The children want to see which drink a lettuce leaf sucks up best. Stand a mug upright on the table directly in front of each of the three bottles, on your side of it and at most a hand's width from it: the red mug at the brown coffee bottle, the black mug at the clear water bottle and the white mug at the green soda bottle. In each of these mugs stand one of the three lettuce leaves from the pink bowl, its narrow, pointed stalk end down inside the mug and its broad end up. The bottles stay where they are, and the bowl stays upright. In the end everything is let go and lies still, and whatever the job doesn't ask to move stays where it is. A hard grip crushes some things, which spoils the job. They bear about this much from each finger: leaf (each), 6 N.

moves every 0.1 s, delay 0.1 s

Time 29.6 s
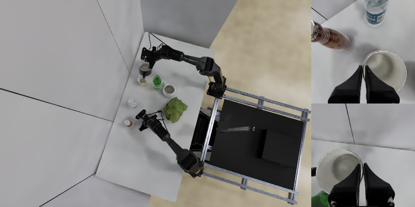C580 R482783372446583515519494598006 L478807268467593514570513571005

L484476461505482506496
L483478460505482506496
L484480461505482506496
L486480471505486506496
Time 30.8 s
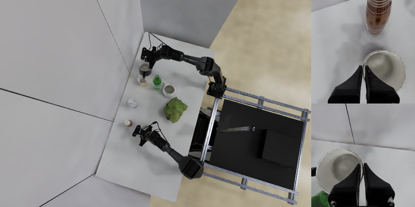C580 R482783372446583515519494598006 L474814248462592505547514587005

L492493502503499505496
L494495501503499504496
L495496501502499504496
L496495500502499503496
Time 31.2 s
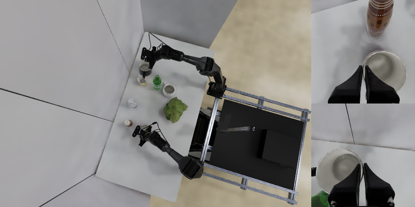C580 R482783372446583515519494598006 L473814249460591507546514588004

L496495500
L497495500
L497495500
L497495500
L497495500
L498495500
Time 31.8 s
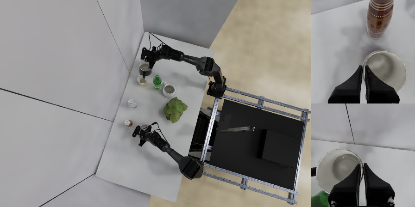C580 R482783372446583515519494598006 L472814249459591507546513588004

L498495500
L498496500
L498496500
L499496500
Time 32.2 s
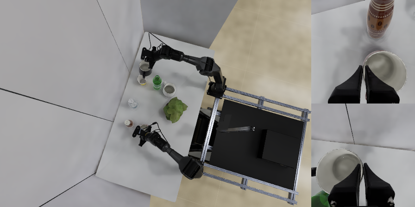C580 R482783372446583515519494598006 L472814249459591507545513588004

L499496501
L499496501
L499496500
L499497500
L499497500
L499497501
L499497501
L499497501
L499497500
L499497500
L499498501
L500498501
hold
R493497490500498500495 L499499500500500500514
R486494480501496501495 L499499500500500500510
R482493468501494501495 L501499500499500500531
R483494461501493501495 L504504498498500498523
R484495459501493501495 L505505497498500497512
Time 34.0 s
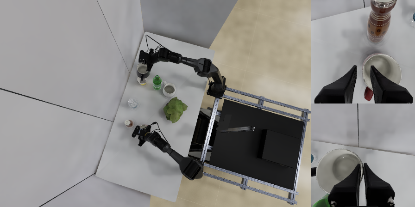C580 R476780364444582513513494599006 L471811249456589509545513588037

R489496458501492501495 L508494496498500497500
R493497457501492500495 L512484495498500497500
R496498457501492500495 L516478495498500497500
R500499456501492499495 L521479498497503496509
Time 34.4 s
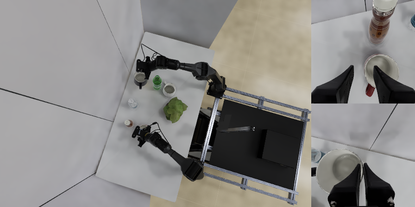C580 R472779349442581508504493600006 L472804248455589509544513589037

R504501456501491499495 L525483501496506495509
R506501457501491498495 L527486503495508495505
R508503457501491498495 L530494507494511495500
R509503458502491498495 L531501510493514495500
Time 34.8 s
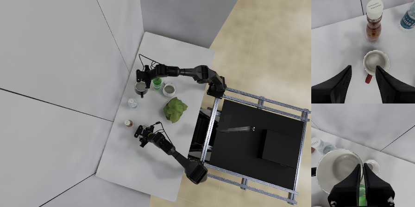C580 R473780334442582503493492599006 L478795249455589510550515585045

R511505458502491497495 L532505511493516495500
R511509459501492497495 L532508511493517495508
R512513461501492497495 L533510510492517495508
R512516462501493497495 L533511510492517495505
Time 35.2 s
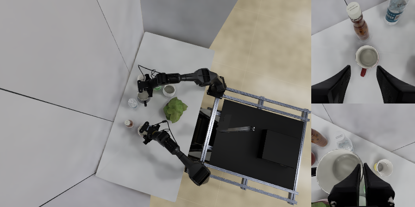C580 R477783320446584498482491598006 L485793254457589514564518575053

R510522467500493499495 L535511510491518495500
R509527471500494500495 L537511510491519495500
R507525479499495500495 L533512508492517495500
R502530488499496501495 L532512508492517495508
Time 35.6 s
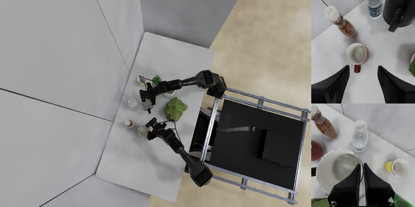C580 R480792309448586494475492596006 L494792258461590518577522560054

R499534495499497501495 L532513508491517495508
R497535497499497502495 L533513508491517495500
R497538500499498502495 L537513509491519495500
R496540501 L540513511490522495500
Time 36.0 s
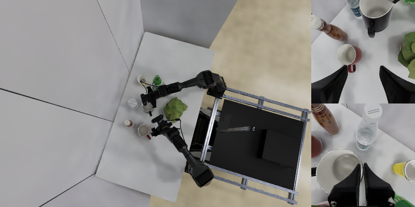C580 R480803307448585492472491596006 L502792262464591520586524544061

R497539503 L543512512489524496508
R498537504 L544512512489525496508
R499524504 L543512513489525496505
R500512504 L543511513489526496500
